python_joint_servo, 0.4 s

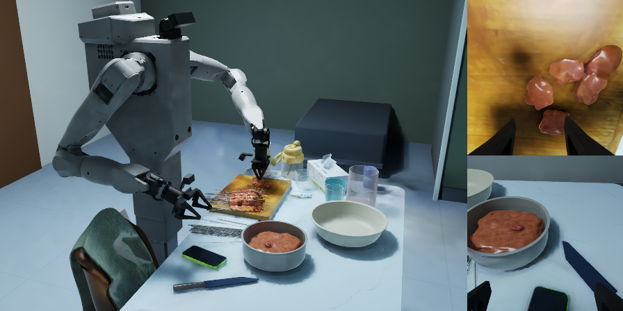R joints 41 -5 -18 129 -10 -20 11, 381 -349 189, 94 -1 -34, -1 -100 2, 89. L joints 45 67 -82 -113 -49 -34 61, 395 279 78, 0 0 -100, -1 100 0, 44. Camera 976 -1648 915, -33 88 -34, 94 35 0
right.servo_j([0.709, -0.082, -0.317, 2.250, -0.181, -0.347, 0.186])
right.gripper.move(0.089)
left.servo_j([0.779, 1.161, -1.433, -1.966, -0.858, -0.601, 1.061])
left.gripper.move(0.044)

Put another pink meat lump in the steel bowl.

right.servo_j([0.710, -0.081, -0.314, 2.245, -0.180, -0.341, 0.188])
left.servo_j([0.770, 1.145, -1.462, -1.943, -0.997, -0.708, 0.962])
